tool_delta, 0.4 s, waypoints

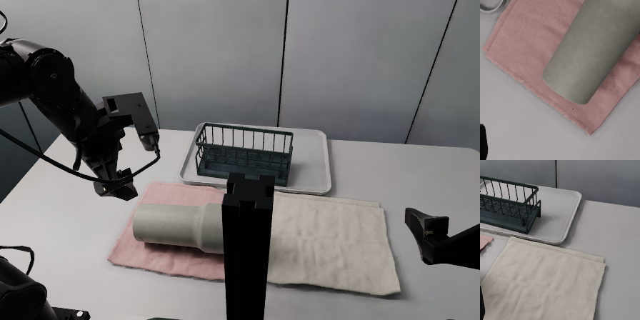R 265 333 307, -13 40 90, 99 -1 15, 100. L -198 387 458, 17 94 31, 42 22 -88, 100. Camera 614, 0 63 78, 100 0 0

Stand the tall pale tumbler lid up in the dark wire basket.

R512499503502505498500 L548532571477483551500
